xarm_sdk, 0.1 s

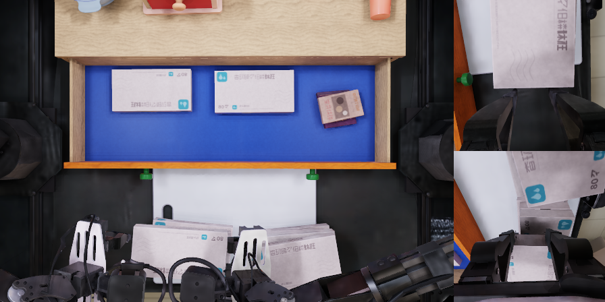R -189 -5 141, 4 33 -94, -100 7 -2, 35. L -180 184 157, -1 -35 -94, -100 5 -1, 35. Camera 1 -3 755, -1 1 -100, 0 -100 -1
right.set_servo_cartesian([-189.4, -4.9, 141.3, -178.7, 19.1, -93.7])
right.set_gripper_position(494)
left.set_servo_cartesian([-180.1, 183.9, 156.6, -179.4, -20.3, -93.1])
left.set_gripper_position(496)

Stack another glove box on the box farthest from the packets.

right.set_servo_cartesian([-140.1, 11.7, 155.4, -180.0, 21.6, -96.1])
right.set_gripper_position(488)
left.set_servo_cartesian([-139.8, 184.6, 155.5, -179.4, -21.3, -91.2])
left.set_gripper_position(485)
